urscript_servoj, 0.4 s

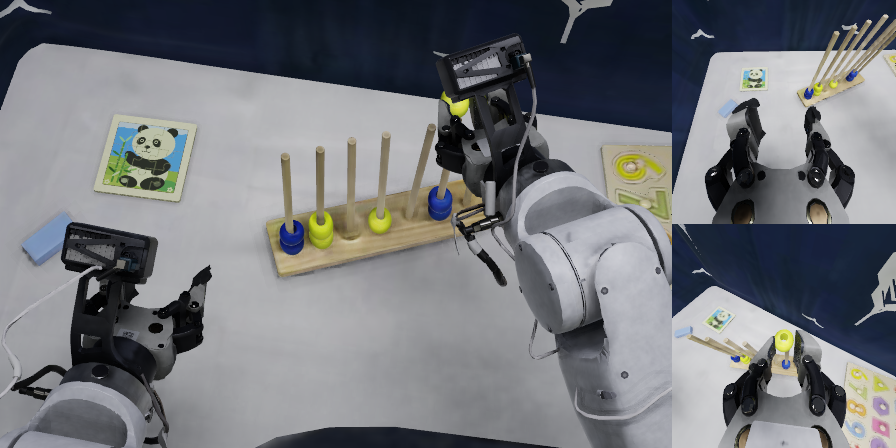R joints -53 -80 65 -92 -69 0 49, 611 -52 246, 81 41 -42, 46 -89 0, 25. L joints 99 -70 -76 -131 80 18 -46, 428 206 202, 88 -7 -47, -8 -100 0, 58. Camera 151 18 988, 40 4 -92, 10 -99 0
servoj([-0.9210, -1.3911, 1.1299, -1.6005, -1.2064, 0.0026, 0.8535]) # right
rq_move(201) # right
servoj([1.7234, -1.2239, -1.3328, -2.2868, 1.3876, 0.3228, -0.8108]) # left
rq_move(132) # left

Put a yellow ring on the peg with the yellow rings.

servoj([-1.0392, -1.5163, 0.9852, -1.6486, -1.4003, 0.1989, 0.6562]) # right
rq_move(224) # right
